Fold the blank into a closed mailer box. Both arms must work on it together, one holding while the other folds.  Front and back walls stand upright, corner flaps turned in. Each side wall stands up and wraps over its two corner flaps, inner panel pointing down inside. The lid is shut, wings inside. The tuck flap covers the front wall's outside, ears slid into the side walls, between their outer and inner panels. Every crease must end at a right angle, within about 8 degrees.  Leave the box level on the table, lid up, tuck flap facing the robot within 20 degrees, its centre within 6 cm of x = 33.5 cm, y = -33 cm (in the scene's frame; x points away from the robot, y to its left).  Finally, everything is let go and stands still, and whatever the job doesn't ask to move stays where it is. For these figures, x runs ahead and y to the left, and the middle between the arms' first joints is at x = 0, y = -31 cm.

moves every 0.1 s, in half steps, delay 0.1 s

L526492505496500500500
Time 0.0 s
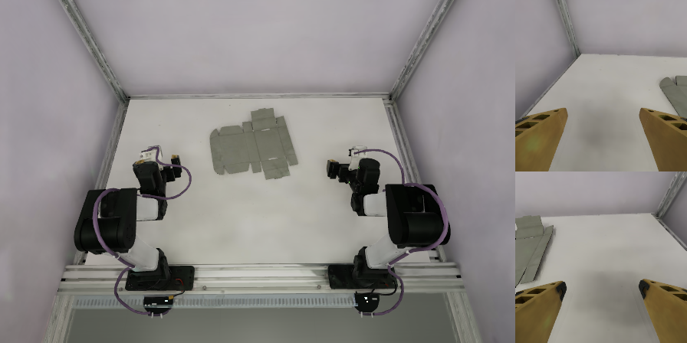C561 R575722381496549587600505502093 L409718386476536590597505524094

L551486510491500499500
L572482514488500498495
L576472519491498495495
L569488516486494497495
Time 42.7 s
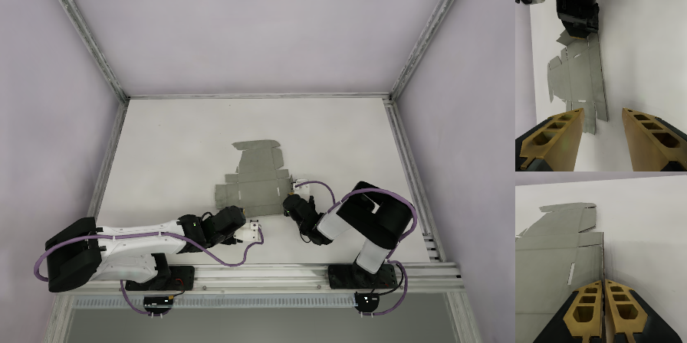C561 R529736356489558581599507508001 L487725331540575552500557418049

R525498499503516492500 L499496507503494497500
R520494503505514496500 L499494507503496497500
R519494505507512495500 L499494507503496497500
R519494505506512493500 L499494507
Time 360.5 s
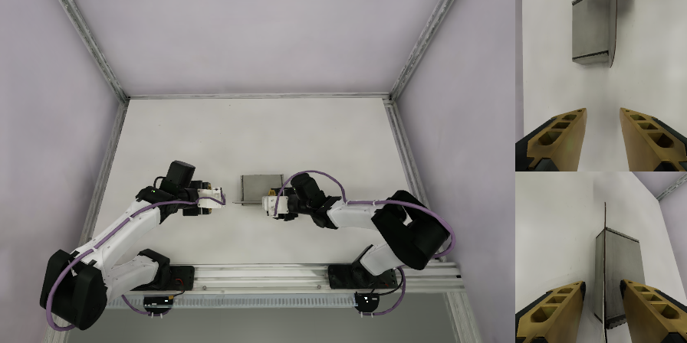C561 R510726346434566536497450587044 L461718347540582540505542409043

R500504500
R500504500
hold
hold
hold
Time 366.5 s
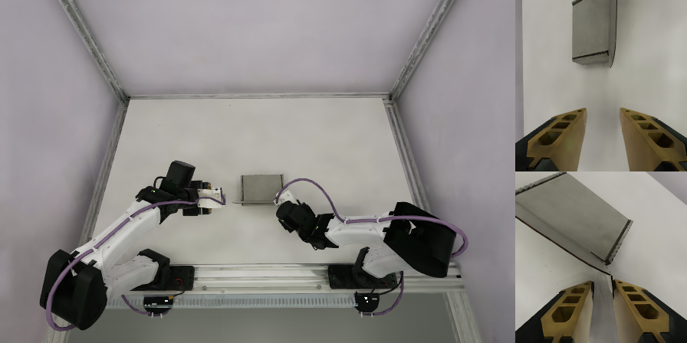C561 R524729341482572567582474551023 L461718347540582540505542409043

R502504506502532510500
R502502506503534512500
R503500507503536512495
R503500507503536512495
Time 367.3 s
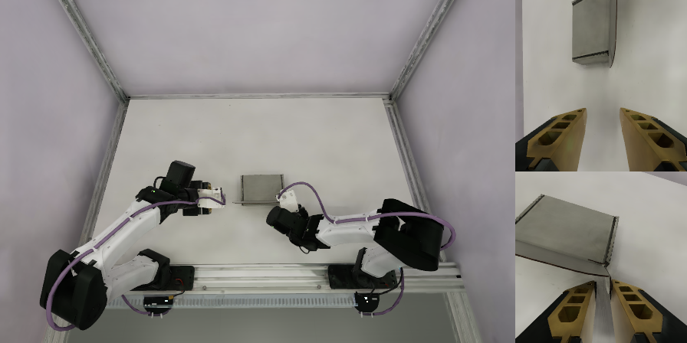C561 R521729341489569572596489525016 L461718347540582540505542409043

R508504503502536510500
R510504503502536510500
R512504504502526506500
R511504506503518503500
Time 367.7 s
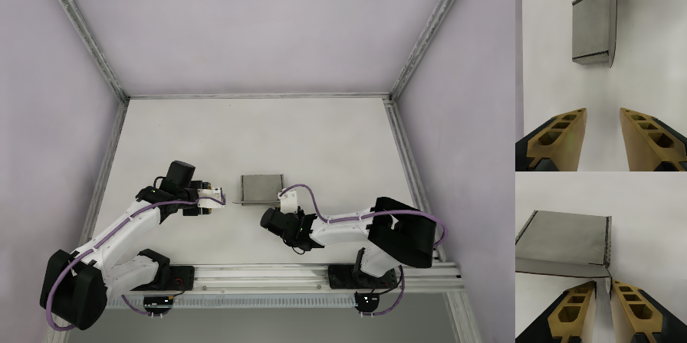C561 R519728340493568573600499510016 L461718347540582540505542409043

R513504506503512497500
R511504506504508494500
R511506506503506490500
R510506504503504490500
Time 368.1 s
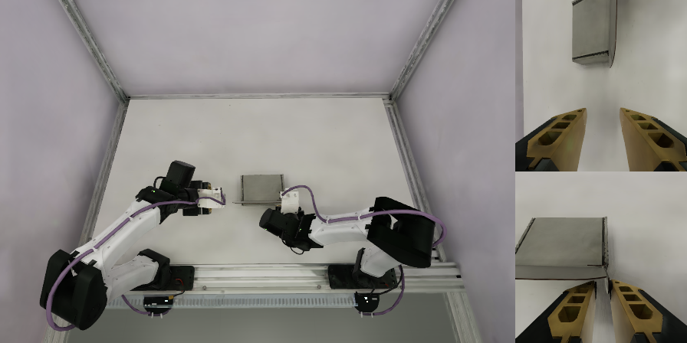C561 R520728340494568573600504504016 L461718347540582540505542409043

R510506504503502490500
R510506504502502488500
R510506504502502488500
R510506504502502488500
R510506504502502488500
R510506504502502488500
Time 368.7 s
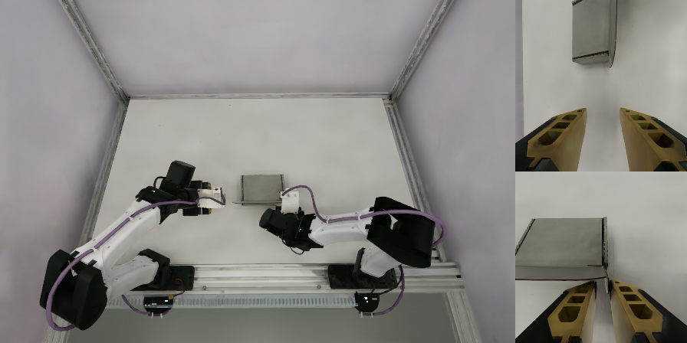C561 R520728340495568573600504504016 L461718347540582540505542409043

R509506505503502490500
R506504504501502493500
R503502503
hold
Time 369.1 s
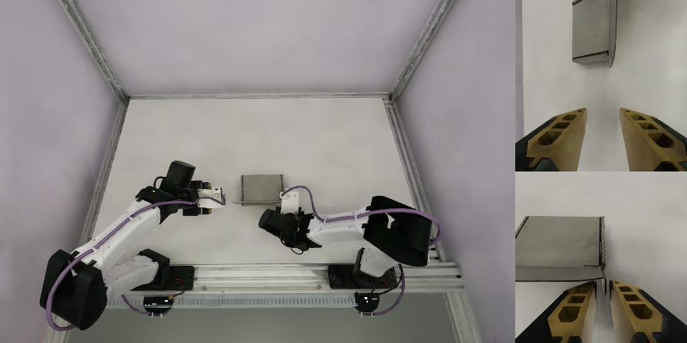C561 R520729341497568574600500503016 L461718347540582540505542409043

hold
hold
hold
hold
R503500501501500497484
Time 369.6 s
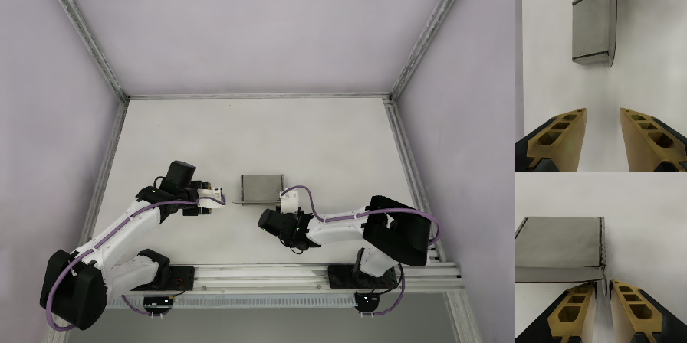C561 R520729341498567574600500503016 L461718347540582540505542409043

R503500501502500499484
hold
hold
hold
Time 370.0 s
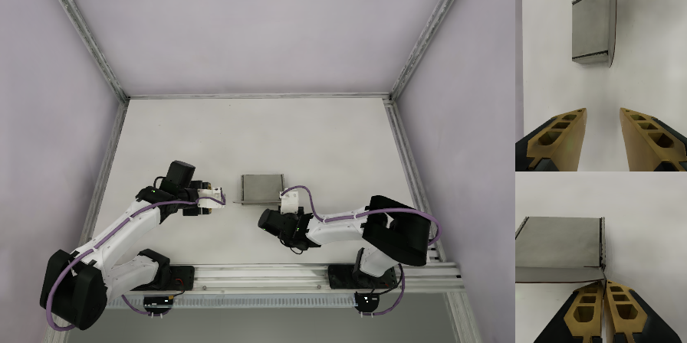C561 R520728341498567574600500503000 L461718347540582540505542409043

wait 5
L520510503508494503500
L541518505516486507500
L556522501518482508505
L552528496516478507505
L550514506517472504505
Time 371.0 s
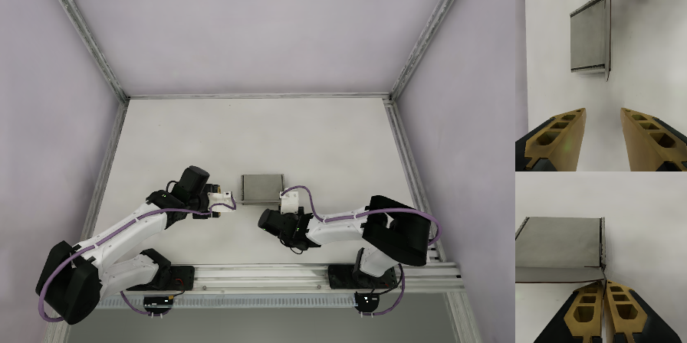C561 R520728341498567574600500503000 L469719345539581544504546411046

L556500512520470501500
L535496516517474500500
L511508522513478499500
L494516528508484499500
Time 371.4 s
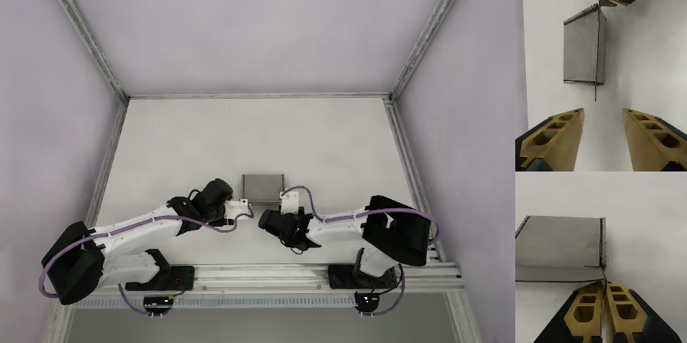C561 R521729341499567574600499502000 L478722343535580548508549413049

L492520523505490502500
L494528517503494503500
L501530513503498501500
L503536514
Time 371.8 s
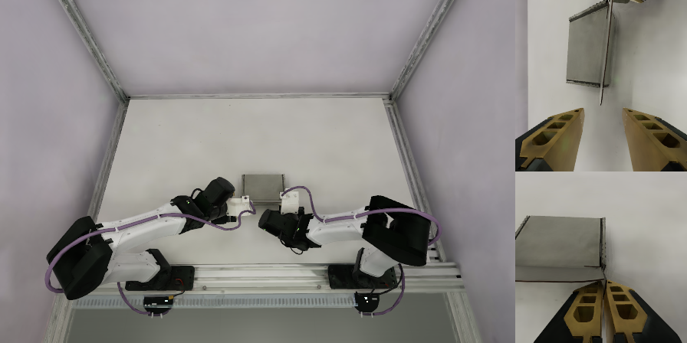C561 R521729341499567575600499503000 L479724346534579550512549414049

L500534515
L499526513
L500522511503500501495
L500522511503500503495
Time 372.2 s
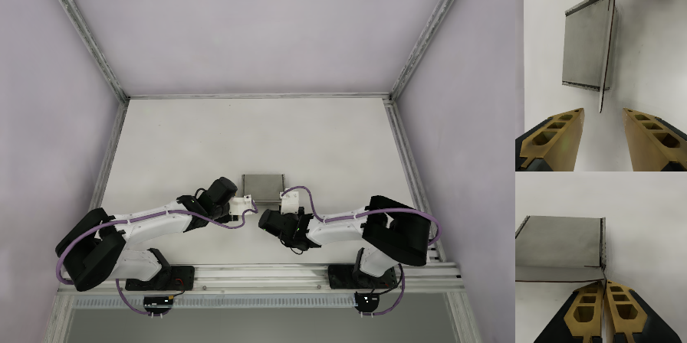C561 R521729341499567575600499503000 L480727348534580551513549414048

L499526509
L499522507
L496512506
L493506503502500506500
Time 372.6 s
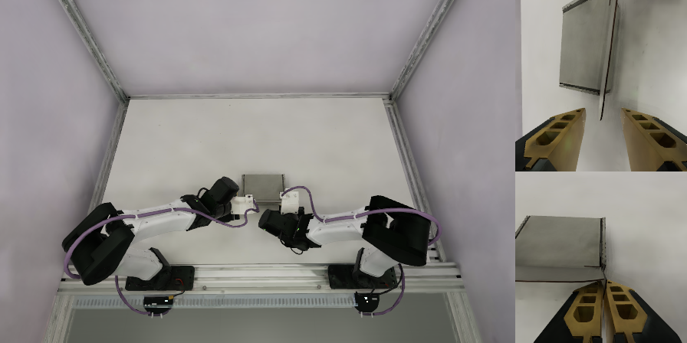C561 R521729341499567575600499503000 L480730349533580550513549414045

L492506501
L492506501
L492506501
L492506501
L492506501
L492506501
L494506500
L494504500
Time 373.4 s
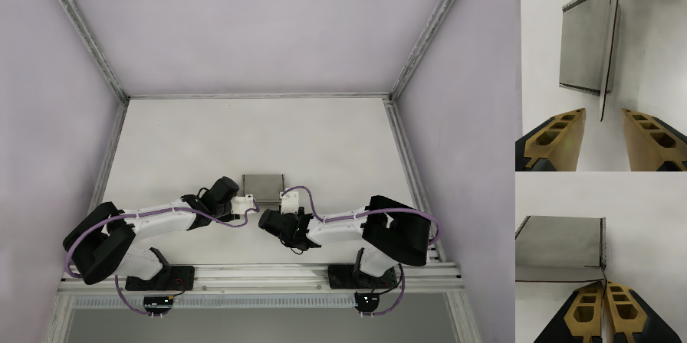C561 R521729341499567575600499503000 L480730349533580550513549414045

L494504500
L496502500
L496502500
L496502500
L494502500
L494502500
L496502500
L496502500
L494502500
R499500498498500501520 L494502500
R499500498498500501520 L496502500
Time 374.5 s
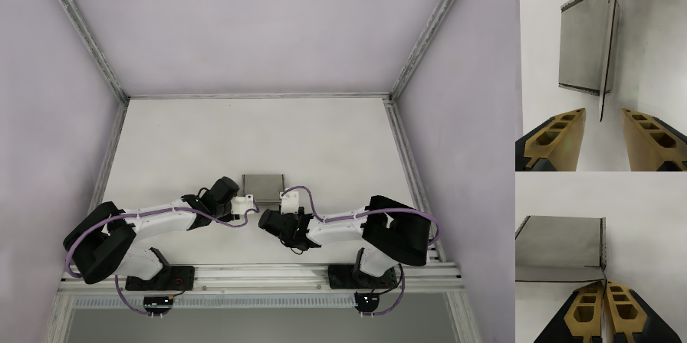C561 R521729341499567575600499503003 L480730349533580550512549414045

R499500498498500501515 L496502500
L496502500
L494502500
L496502500
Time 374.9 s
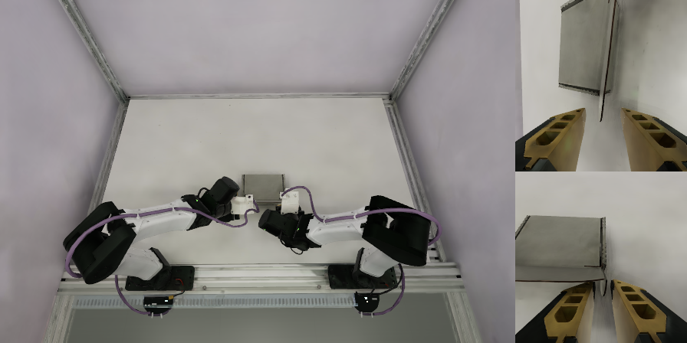C561 R521729341498567574600499503020 L480730349533580550512549414045

L494500502506488498500
L494498502508476493500
R497478493501500504500 L496500500506470487495
R494458485503500507500 L499504498503466481495
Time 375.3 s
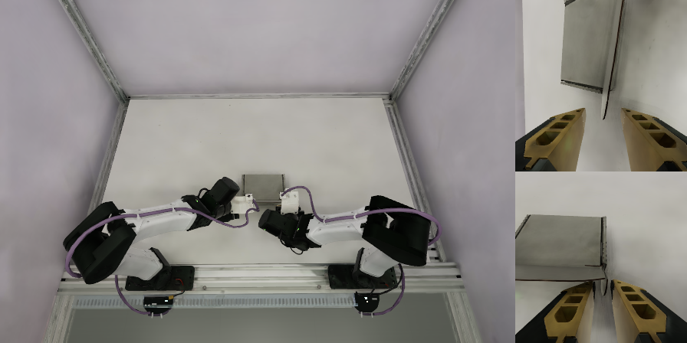C561 R521729341498567574600500503020 L479730350530579553516551415044

R494452479503500507500 L502502499504466479495
R495456476503502507500 L504502499504464477500
R497464477503506503500 L506502498503464475500
R501466476503506501500 L504502499503464475500
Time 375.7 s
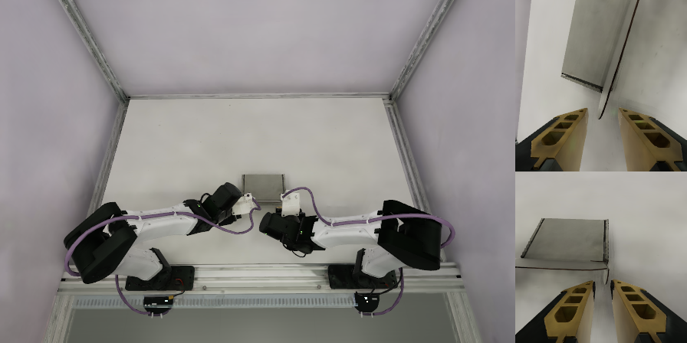C561 R520725337495567574600502505020 L479731349527577558531550419039

R502462478504508500500 L504502499503464475495
R504458479505508502500 L504502499503464475495
R514472492499506509500 L504502499503464475495
R525486503494504517500 L502502499503464475500
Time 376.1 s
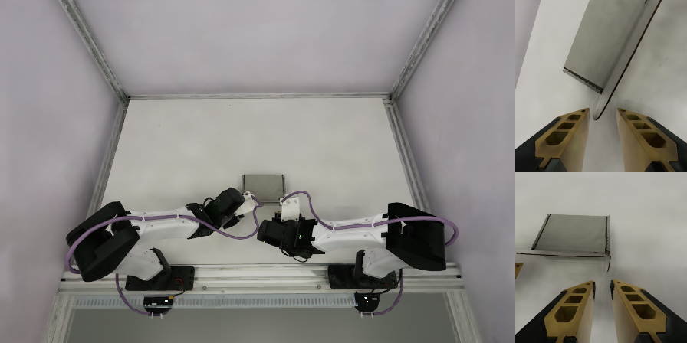C561 R519722332495569572600502505020 L480731349525575562546547425034

R537488511490502519505 L502500499503462475500
R544492513489500515505 L503500501505462474500
R541490512489496511505 L506494504504462473495
R543492506488494507500 L511488506506462472495
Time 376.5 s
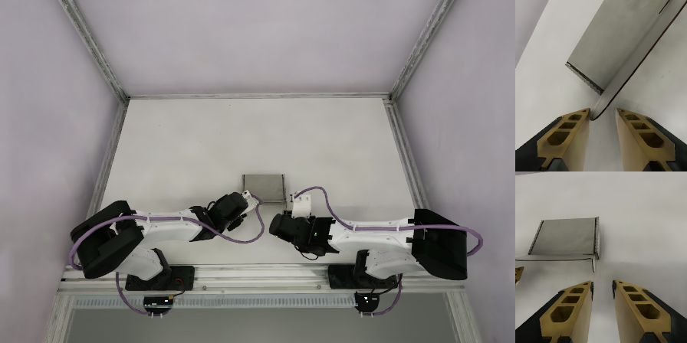C561 R526720333491571569599510502025 L480731349522572565561542433031

R547496505486494503500 L511486506506462472495
R552500501485494500500 L514484507506464472500
R548502500484492502505 L506490504504462477500
R545500499484492504505 L500494500503462481500
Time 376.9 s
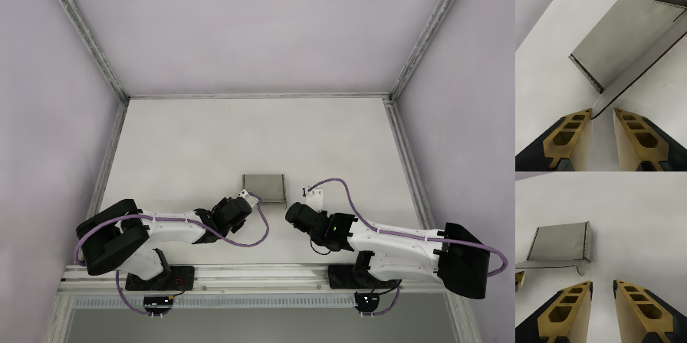C561 R534717335487574566599516501027 L480732348518571568573537443026

R539498502486490508505 L499496498503462481500
R535496501487490510500 L497496499503462481500
R529490503487488511500 L498494501505462481494
R526484505488488513500 L501492504506462478494
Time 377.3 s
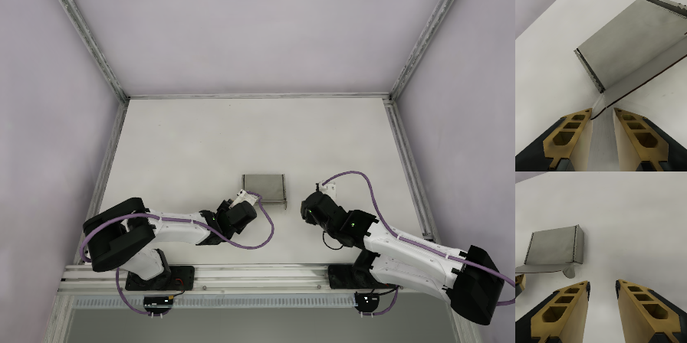C561 R541715337483577562598522499033 L480733347513570571583531454025

R523476508489486515505 L503490503506462478495
R517468510491486516505 L501490504507464480500
R503468507495486515500 L501490502507470484500
R497464508497484514500 L498492501505472485500
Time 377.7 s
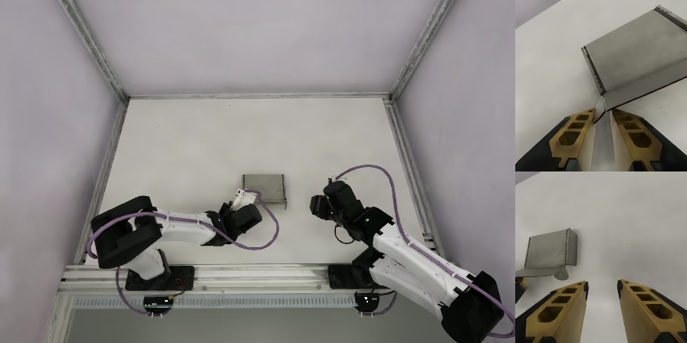C561 R548714339479580557596528497037 L481733347508568573592524468019

R499466509499486513500 L496492501506474487500
R507466512501490513500 L498492501504476488500
R500468511503490512500 L498492501505480491500
R492474507504490509500 L498494501505478491500
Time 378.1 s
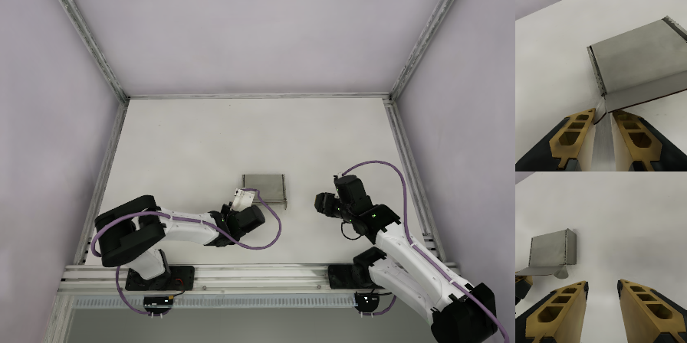C561 R551713340475581553595531497037 L482732348505567574596518477019

R490482508505490507500 L497494499504476490500
R490484508506494504500 L497494499504476490500
R491484510506496504500 L497492499506472487494
R492484512506496504500 L497494499506470487494
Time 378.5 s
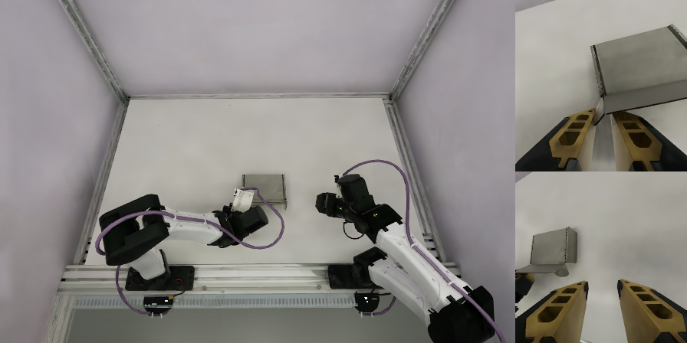C561 R551713339473581551595532499037 L482732347502567574598513485018

R491484510506496504500 L497494499507466484495
R491484510506496504500 L495494498507466484500
R492484512506496504500 L493496499506472487500
R491484510506496504500 L493496499505482491500
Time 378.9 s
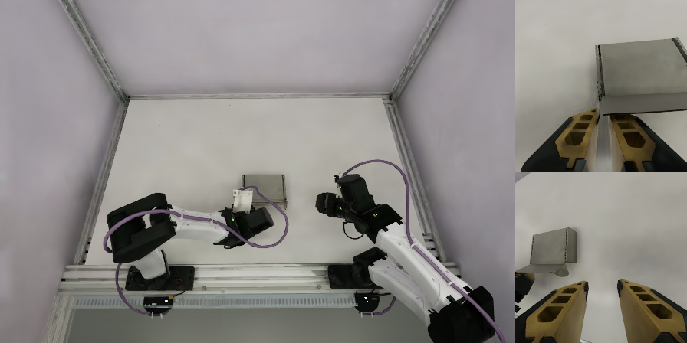C561 R551713339473581551595532499037 L484732347498567575600504498012

R491484510506496504500 L491496499506488498500
R491484510506498504500 L491496499506492500500
R492484512506498504500 L494496500507494501500
R494484511506498504500 L493496499505494502500
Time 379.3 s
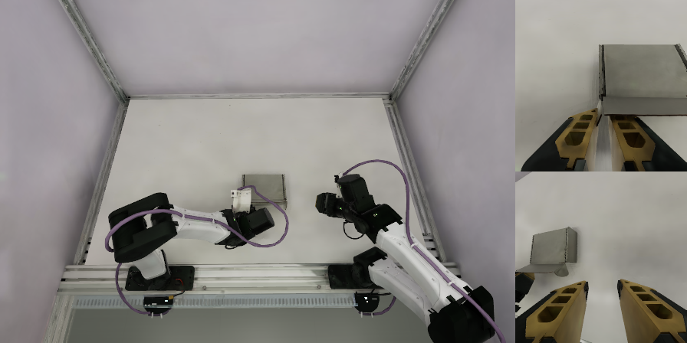C561 R551713339473581551595532499037 L483732347497567575600501503012

R494484511506498504500 L491496499506496504500
R491484510506496504500 L493496499506496504500
R491484510506496504500 L493496499506496504500
R491484510506496504500 L493496499506496504500
R491484510506496504500 L493496499506496504500
R491484510506496504500 L493496499506496504500
R493484509506498504500 L493496499506496504500
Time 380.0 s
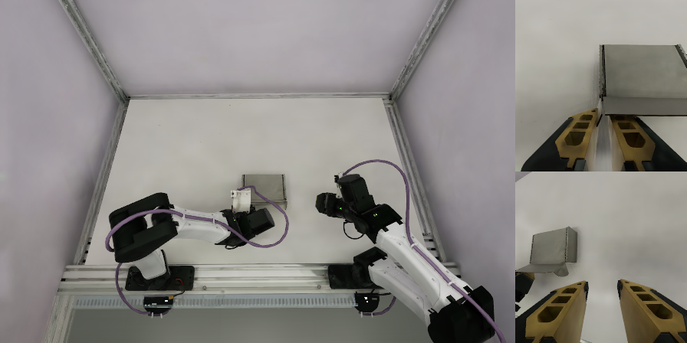C561 R551713339473581551595532500037 L483732347497566575600500504012

R494484511506498504500 L494496500
R494484511506500504500 L494496502
R496484510506500504500 L496496501
R496484512506500504500
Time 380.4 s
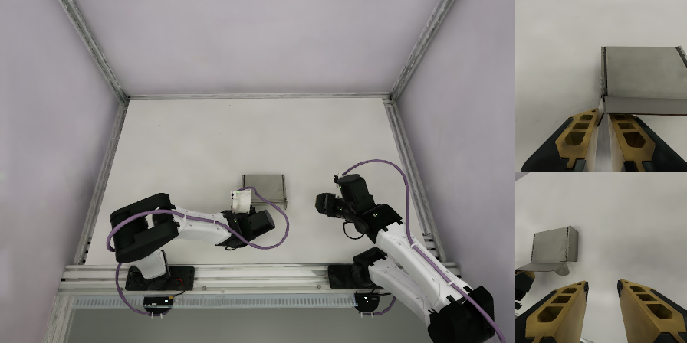C561 R551713339472581551595532501037 L483732347495565576600501505012

R496484512506500504500
R496484512506502504500
R496484512506502504500
R496484512506502504500
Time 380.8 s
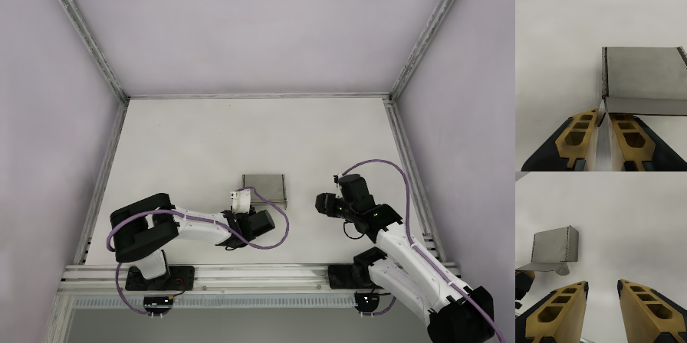C561 R551713339472581551595532501037 L483732347495564576600502505012

R496484512506502504500
R496484512506502504500
R496484512506502504500
R496484512506502504500
R496486510505502502500
R497490508
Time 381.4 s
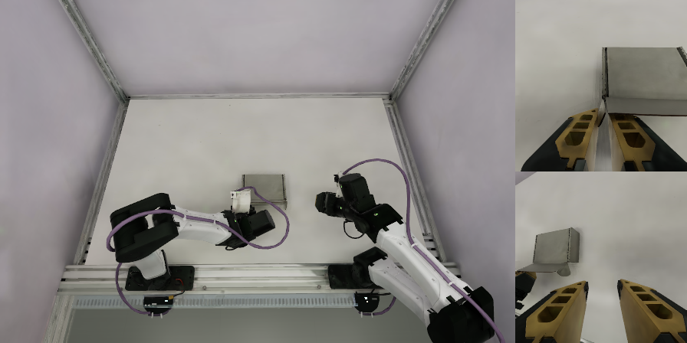C561 R551712340471581552594533501037 L483732347495564576600502505012

R498496505
hold
hold
hold
L500500500499500498488
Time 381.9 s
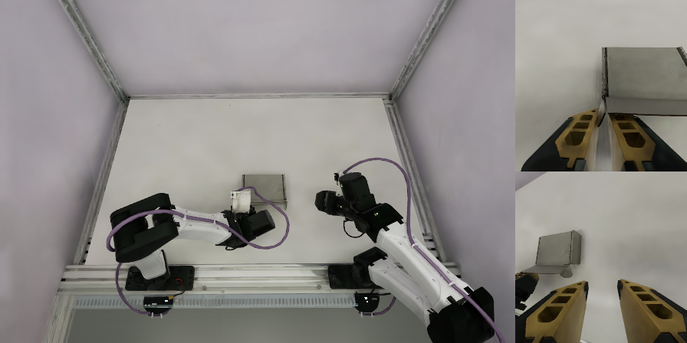C561 R550711341471580553594533502037 L483732347495564576600502505012

L500500500499500498488
hold
hold
hold
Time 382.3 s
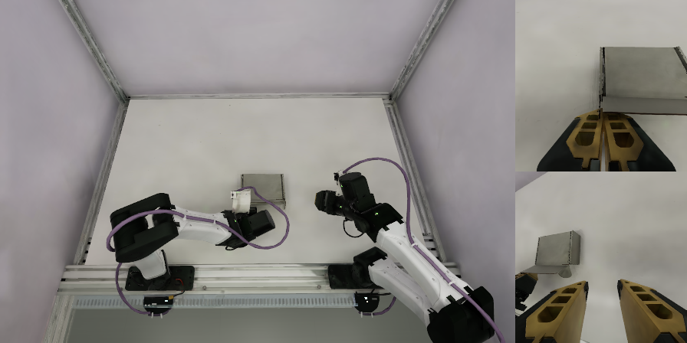C561 R550711341471580553594534501037 L483732347495564576600502505000

hold
hold
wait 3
L500500500498500501520
L500500500498500501520
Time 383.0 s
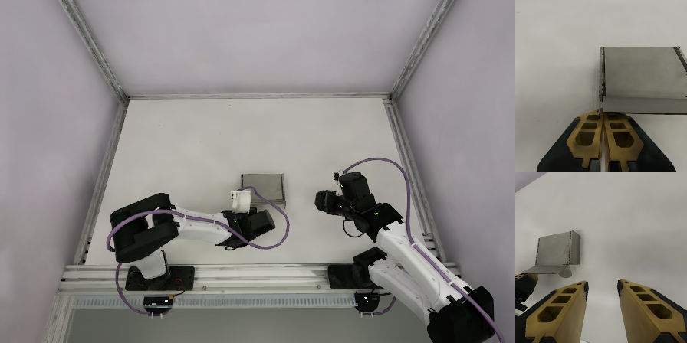C561 R550711341471580553594534501037 L483732347495564576600502505003

L500500500500500500514
hold
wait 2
L503478490500500496500
L506456483503500490500
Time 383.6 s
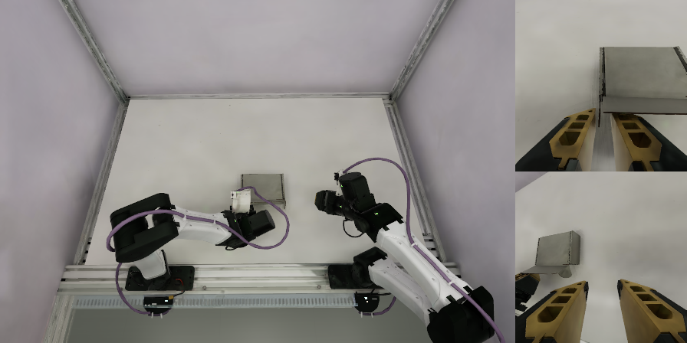C561 R550711341471580553594534501037 L483732347495564576600502505019

L507452474503500492500
L505458470502500495500
L501472470
L493476471
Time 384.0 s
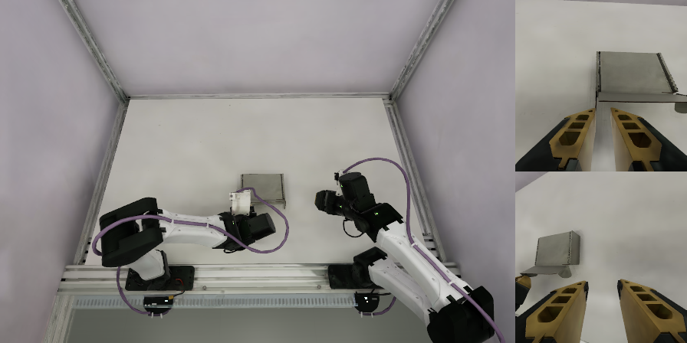C561 R550711341471580553594534501037 L484726343499564577600497504019

L493472471
L495468472
R480508510493500494500 L491484484501510502500
R461514522485500489500 L485502495500526504500
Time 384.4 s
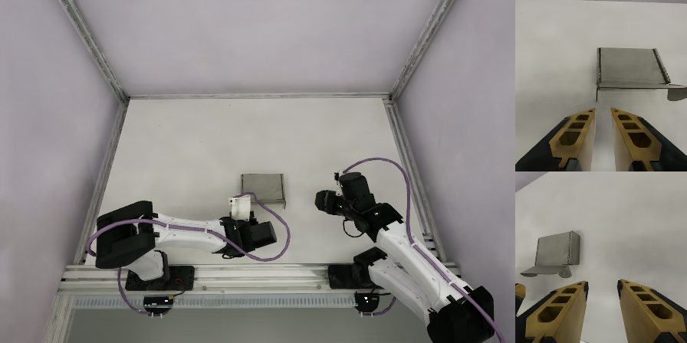C561 R550711341471580553594533501037 L484724338499565576600498503019

R444514522478498489500 L478508504502536510507
R443512518477498490500 L483510505502546516507
R442502512479498496494 L494500507505550517507
R438494512480498499494 L499496507507554517500
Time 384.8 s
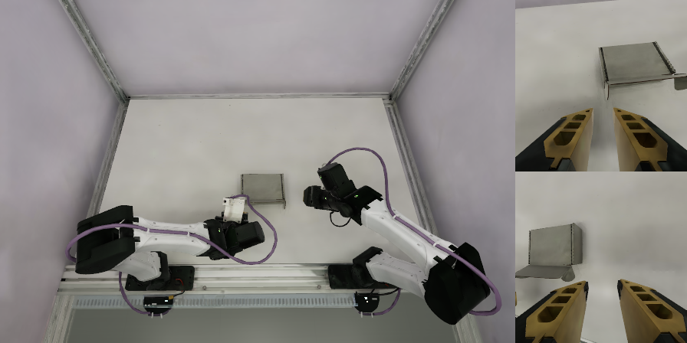C561 R541713345475587542596527501036 L479724338506564576599503490026

R434502502474496500494 L499496507507554517505
R434510492468492500500 L499498507507554517500
R437514488464492497495 L502496506507556517505
R441514487464492495500 L503496503507558517500
